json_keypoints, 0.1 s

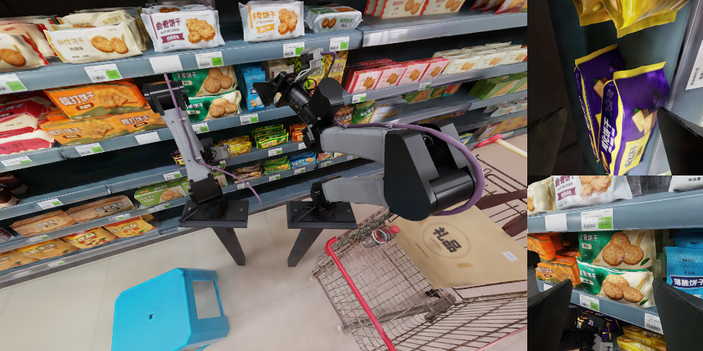R 272 13 204, 63 67 39, 77 -61 -19, 77. L 365 336 -186, 81 4 -59, -57 -20 -80, 86. Camera -259 8 441, 61 2 -79, 1 -100 -1
{"right": {"points": [196.1, -68.0, 157.3, 234.6, 42.2, 213.1, 308.9, -17.0, 194.9]}, "left": {"points": [268.4, 331.4, -115.0, 335.0, 325.5, -228.0, 395.7, 346.3, -143.2]}}

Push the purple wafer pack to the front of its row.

{"right": {"points": [196.3, -68.1, 157.3, 234.7, 42.1, 213.2, 309.1, -17.1, 195.1]}, "left": {"points": [267.4, 323.2, -116.5, 331.0, 318.0, -231.3, 393.7, 341.0, -147.7]}}
